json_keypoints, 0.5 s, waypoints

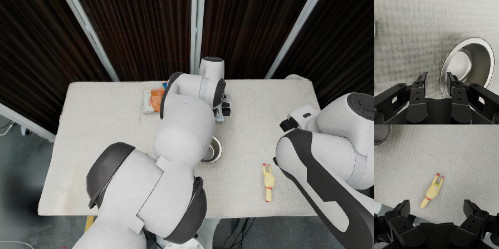R 429 -287 216, -1 0 -100, 52 -86 0, 85. L 546 -25 40, -45 -3 -89, -89 -9 46, 31. Camera 208 24 882, 41 3 -91, 10 -99 1
{"right": {"points": [430.1, -286.7, 335.5, 401.7, -242.3, 215.6, 455.9, -332.0, 215.4]}, "left": {"points": [600.9, -21.2, 147.1, 523.9, -26.9, 51.8, 568.9, -22.5, 28.7]}}

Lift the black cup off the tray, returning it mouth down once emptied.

{"right": {"points": [430.5, -286.8, 335.9, 402.0, -242.3, 216.0, 456.3, -332.1, 215.7]}, "left": {"points": [583.6, 30.4, 233.4, 491.0, 22.8, 144.9, 572.4, 30.4, 105.6]}}
